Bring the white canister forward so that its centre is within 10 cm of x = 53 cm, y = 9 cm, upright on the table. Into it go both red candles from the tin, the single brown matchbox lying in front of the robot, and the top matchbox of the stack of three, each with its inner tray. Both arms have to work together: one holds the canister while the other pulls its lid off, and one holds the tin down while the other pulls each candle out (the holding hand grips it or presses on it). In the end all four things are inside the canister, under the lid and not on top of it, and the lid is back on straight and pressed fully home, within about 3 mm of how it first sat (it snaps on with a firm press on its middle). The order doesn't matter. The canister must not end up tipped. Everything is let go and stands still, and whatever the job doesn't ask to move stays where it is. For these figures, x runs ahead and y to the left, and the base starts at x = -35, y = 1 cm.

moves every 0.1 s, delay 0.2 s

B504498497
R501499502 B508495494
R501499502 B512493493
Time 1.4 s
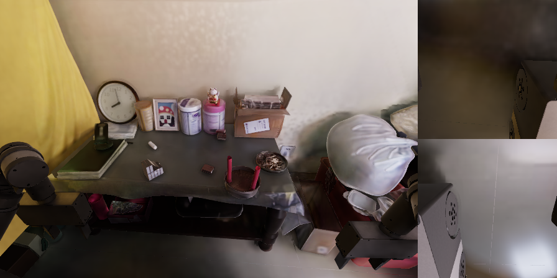C534 R605638306500600498600500498086e634608271 L398636326498600497600502501086e381606285 E500534

B515491491
B516490491
B516490491
B516489491
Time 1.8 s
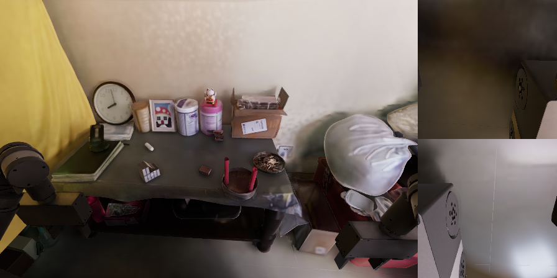C535 R606643305500600498600500498086e635614270 L399641324498600497600502501086e382611283 E500534

B515489491
B515489490
B515490490
B516490490
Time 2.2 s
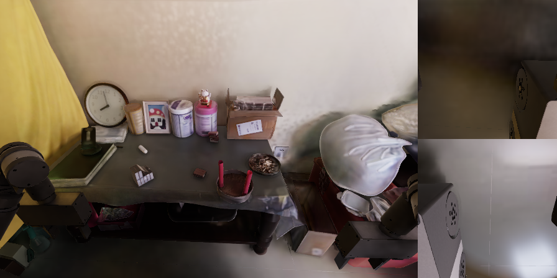C534 R602643303500600498600500498086e631614268 L395641323498600497600502501086e378611281 E500534

B516490491
B516490491
B516490491
B516490491
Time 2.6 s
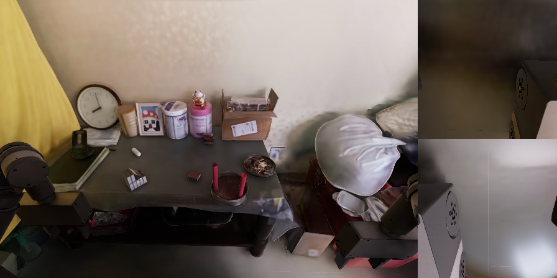C535 R601644307500600498600500498086e631614272 L395642326498600497600502502086e378612285 E500534

B515490491
B515490491
B511492493
B508495496
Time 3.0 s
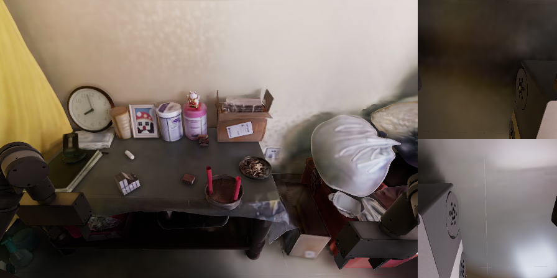C534 R603641300500600498600500498086e632612265 L396639319498600497600502502086e379609277 E500534

hold
hold
hold
hold
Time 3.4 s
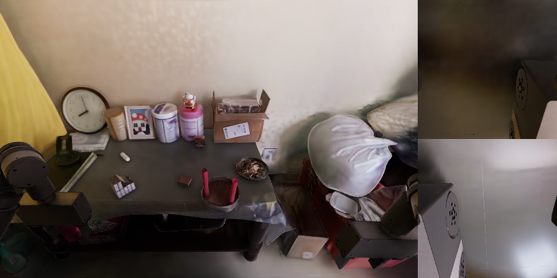C534 R602641304500600498600500498086e631612269 L396639323498600497600502502086e379609282 E500534

hold
R493499505502501502500e498500502
R474495518506504507500e492500507
R451488534510508513500e485498514
R430477546513510519500e479496520
R414464551515512525500e474495523
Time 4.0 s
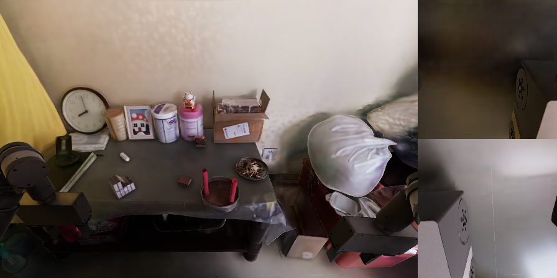C534 R595639309492600505599508494086e629611271 L396639323498600497600502501086e379609282 E500534

R404450550515512529500e471493524
R402437544513510531500e469490525
R406428534510508532500e469488524
R415426523507506530500e471487520
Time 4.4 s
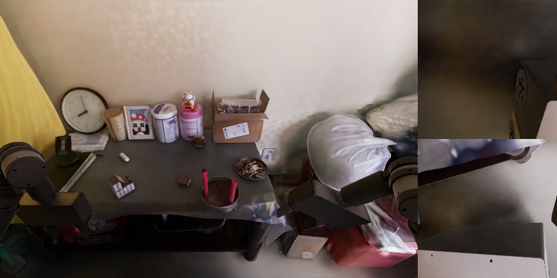C534 R558622330459587529586547482086e619609280 L396639323498600497600502502086e379609282 E500534

R430432513505504526500e474488517
R448445505503502520500e480491511
R470467501501500512500e488494507
R489487500501499505500e496498502
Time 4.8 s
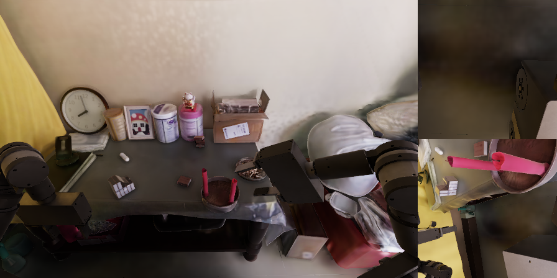C534 R525593339431560541558579481086e608604288 L396639323498600497600502502086e379609282 E500534

R498498500
hold
hold
hold
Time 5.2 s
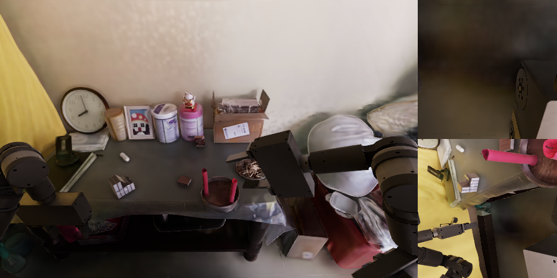C534 R520587339427554541552583482086e605603289 L396639323498600497600502502086e379609282 E500534

R498500501e499499501
R491498504500501502500e498498501
R483496509500501504500e497498501
R476496513500500506500e495498502
R471495516500501508500e494498501
R467494519501501509500e494498502
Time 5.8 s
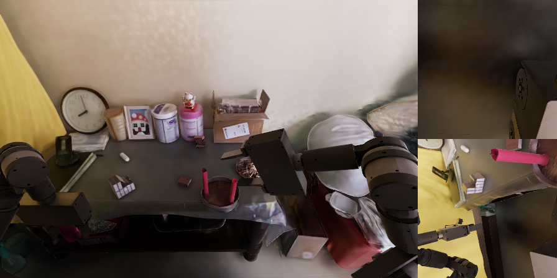C534 R515586342425551541548586481086e604603290 L396639323498600497600502502086e379609282 E500534

R464495521501501509500e493497502
R464495522502502510500e492497502
R464495521503502510500e492498501
R466497521503501510500e491498502
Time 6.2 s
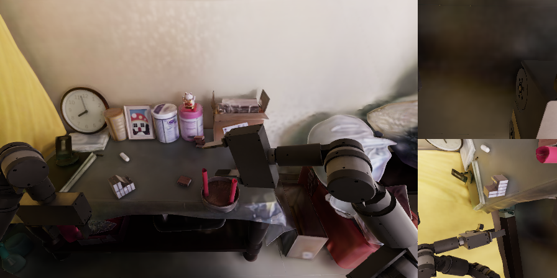C534 R500584350419540543536592482086e601602291 L396639323498600497600502502086e379609282 E500534

R468498520504501510500e491497502
R471498518504501509500e491497502
R474498515505501508500e491497502
R478498513505500507500e492498501
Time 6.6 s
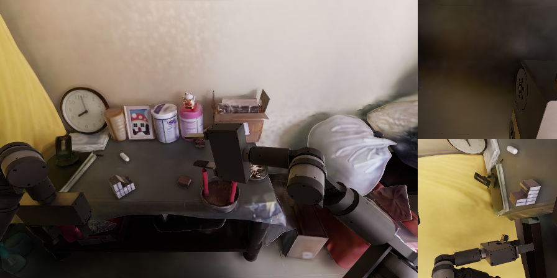C534 R486582359415526547521597486086e598601291 L396639323498600497600502502086e379609282 E500534

R482499510505500506500e493498501
R485499507504500505500e494498501
R490500504503500503500e496499501
R494500502e497499500
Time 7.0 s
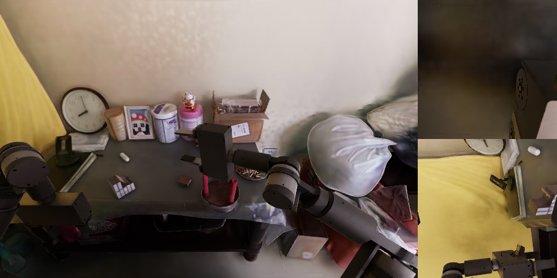C534 R478582365414514549511599492086e595600292 L396639323498600497600502502086e379609282 E500534

R498500501e499500500
hold
hold
hold
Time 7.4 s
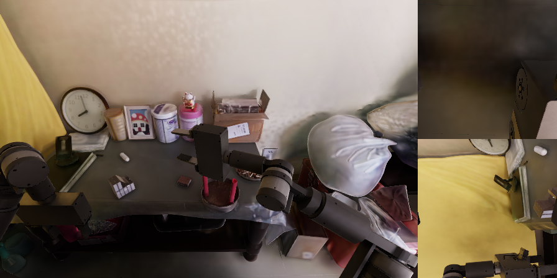C534 R475582365414511549509599494086e594599292 L396639323498600497600502502086e379609282 E500534

hold
L498501501e499500499
L493504506503500501500e497502496
L486508513506500502500e494504493
L478511518507499504500e491505489
L468512522509500506500e488505486
L456512526512502509500e485507482
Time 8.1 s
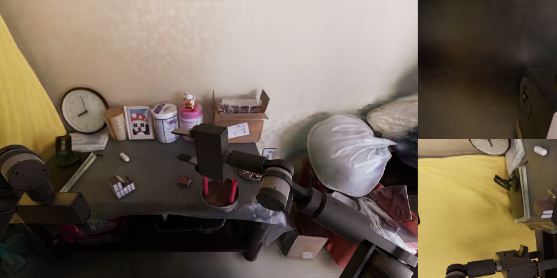C534 R475582365414511549509599494086e594599292 L392641328496600504600504501086e377610279 E500534

L444509528513503514500e483507479
L434504528513504518500e482506477
L425496527513507523500e481505475
L418486525512510528500e480503473
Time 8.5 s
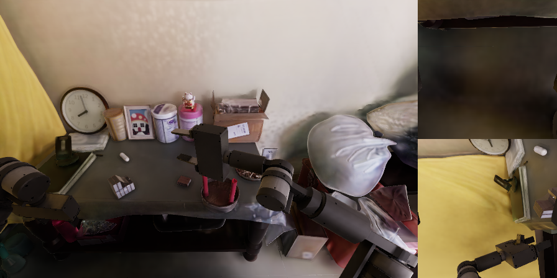C534 R475582365414511549509599494086e594599292 L372645339481596522598520499086e370612272 E500534

L415474522510512533500e479501472
L418462518507514537500e479499472
L426451514503516541500e480497473
L437442512499517544500e481495474
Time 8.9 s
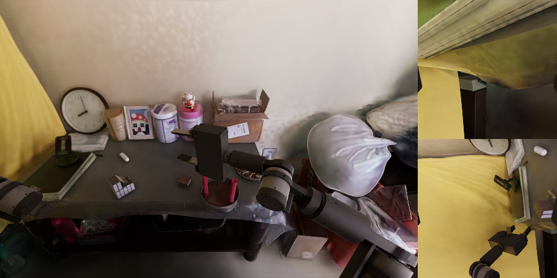C534 R475582365414511549509599494086e594599292 L337637350448574543579561490086e362613261 E500534

L451436512496517545500e482493476
L468434512493517545500e483492478
L484437513490516545500e484491479
L498444513488515544500e485490482
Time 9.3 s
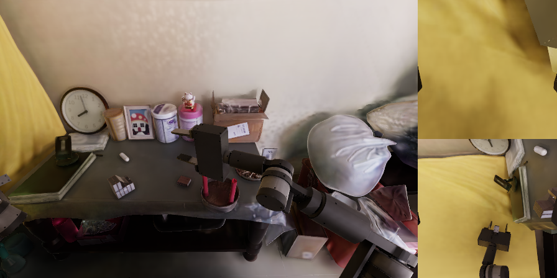C534 R475582365414511549509599494086e594599292 L313612356426533559521594474086e354611250 E500534

L509452513488514541500e487490483
L516462512489512536500e489490486
L519472511490510532500e491491489
L518480509491508526500e493493492
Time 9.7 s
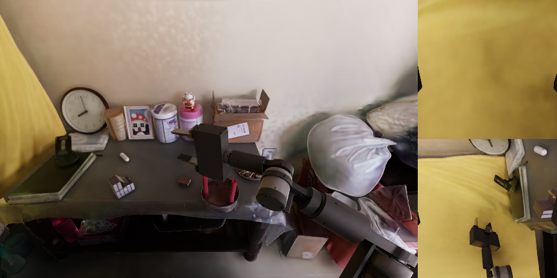C534 R475582365414511549509599494086e594599292 L313589362431497573456581461086e348608243 E500534

L515487507493505519500e495495495
L509494504496503510500e497497498
L504498501499501504500e499498499
hold
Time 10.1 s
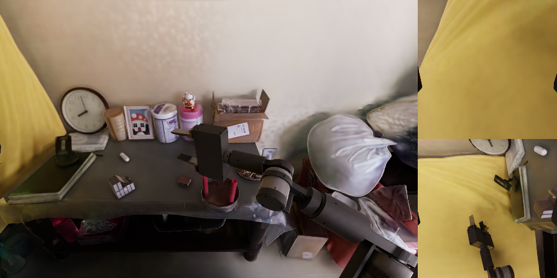C534 R475582365414511549509599494086e594599292 L319581365442485580428556459086e346605239 E500534

hold
hold
hold
L499499500499500501500e498497499
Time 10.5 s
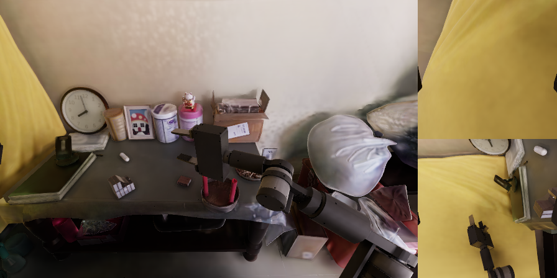C534 R475582365414511549509599494086e594599292 L320580365443483581426554459086e345604239 E500534

L496497498497499506500e494492497
L494494497494498513500e488484495
L493490497492498520500e483476493
L494486498490499525500e480468493
L500483501488499530500e479460495
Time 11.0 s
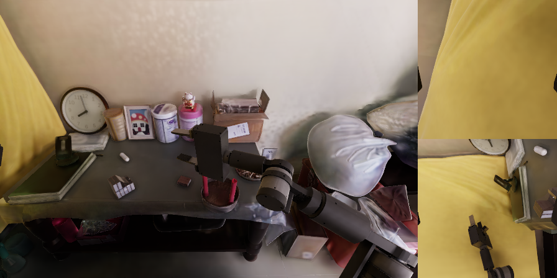C534 R475582365414511549509599494086e594599292 L319579365444481581421542455086e342599238 E500534

L508481506487500534500e480454501
L519481512486503538500e483449507
L532483519486505540500e487446514
L546489525487507541500e493446524
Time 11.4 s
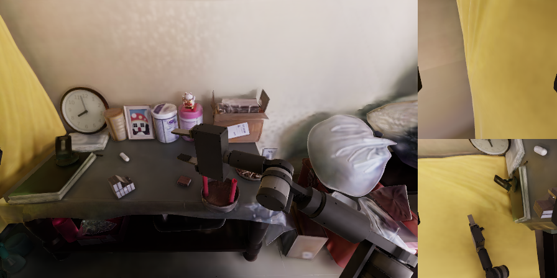C534 R475582365414511549509599494086e594599292 L319571366455472585413494452086e334582237 E500534

L559496528489510541500e499448531
L573505529490513540500e506452538
L588522529489516539500e513461544
L591525523492518536500e518466546
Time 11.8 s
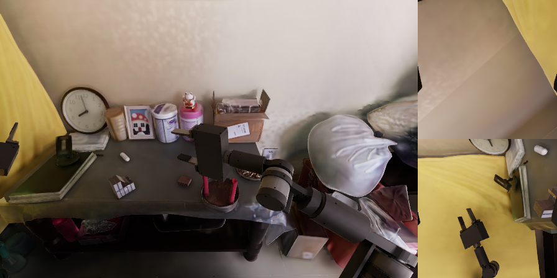C534 R475582365414511549509599494086e594599292 L340567376484468594430437467086e332560247 E500534

L595534517494520533500e524474548
L597543509495521530500e528482548
L593547500496521526500e530490545
L586546493497520521500e530496539
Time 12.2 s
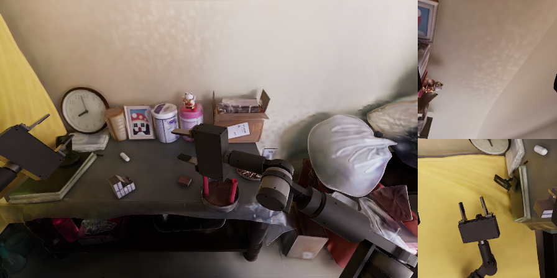C534 R475582365414511549509599494086e594599292 L378579385524481595467406490086e340547266 E500534

L575543489497518517500e528500533
L561536487498515513500e524502527
L544526488499511508500e519503519
L526516492500506504500e511503511
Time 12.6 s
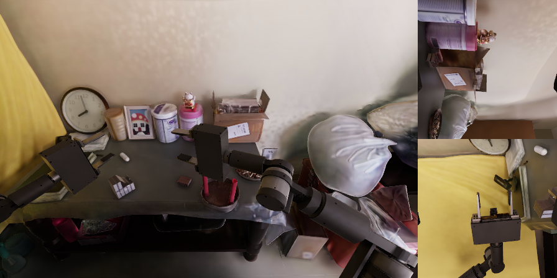C534 R475582365414511549509599494086e594599292 L412596382552496585494400499086e351545281 E500534

L510506497e504501504
L503502499
hold
hold
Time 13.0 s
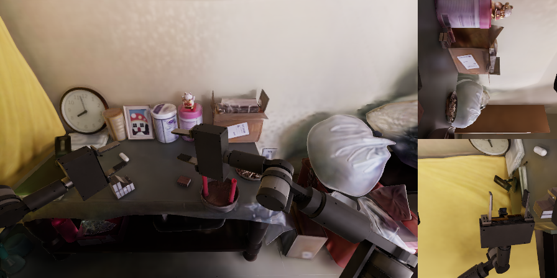C534 R475582365414511549509599494086e594599292 L421602379559500581500400499086e355546286 E500534

hold
B505499499
B510499500
B515500500
B518500500
B519500500
B519500500
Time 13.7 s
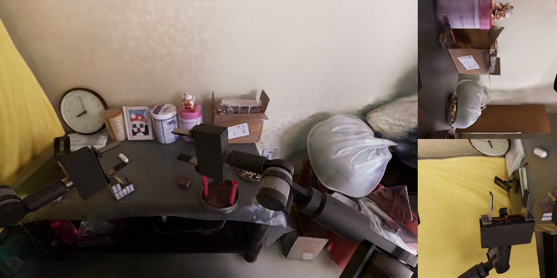C533 R477583368414511550509599494086e594601294 L423604383560500580500400499086e356548290 E500534

B519500500
B519500500
B518500500
B518499500
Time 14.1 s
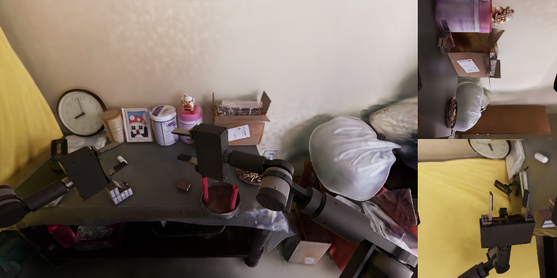C534 R475582367414511549509599494086e593600293 L421602381559500581500400499086e355546287 E500534

B518499500
B519499500
B519500500
B519500500
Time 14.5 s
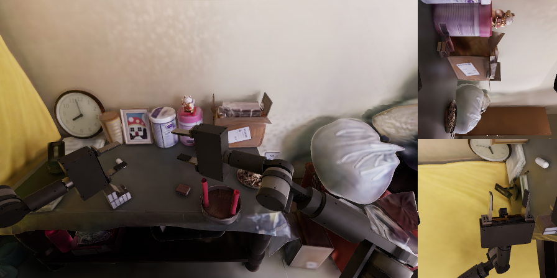C534 R473583370413511549509599494086e591601297 L419604384559500581500400499086e353548291 E500534

B519500500
B519500500
B519500500
B519500500
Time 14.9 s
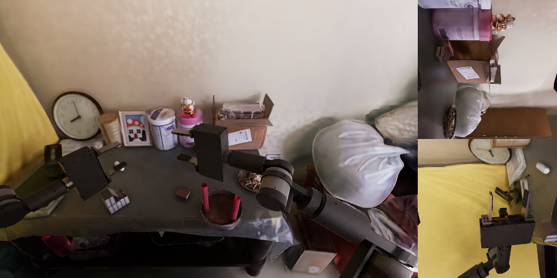C534 R478585363414511549509599494086e596602290 L424605377559500580500400499086e358549284 E500534

B519500500
B519500500
B519500500
B519500500
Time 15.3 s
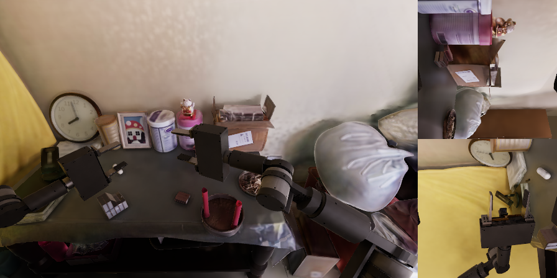C534 R474585366413511549509599494086e593603293 L420606380559500581500400499086e355550286 E500534

B519499500
B519499500
B519499500
B519500500
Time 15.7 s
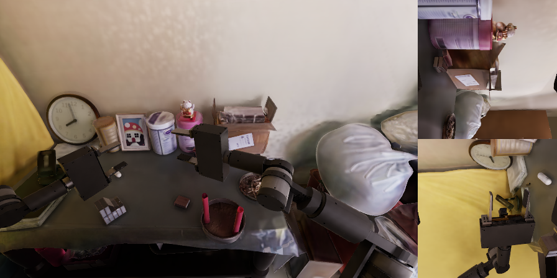C534 R476582365414511549509599494086e594600292 L422603379559500581500400499086e356547285 E500534

B519500500
B519500500
B519500500
B519500500
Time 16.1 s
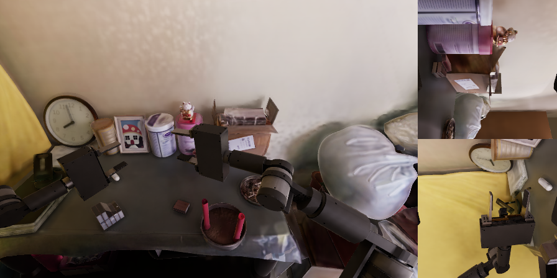C534 R475584367413511548509599494086e594602295 L421605380558500581500400499086e356549286 E500534

B519500500
B519500499
B519500499
B519500500
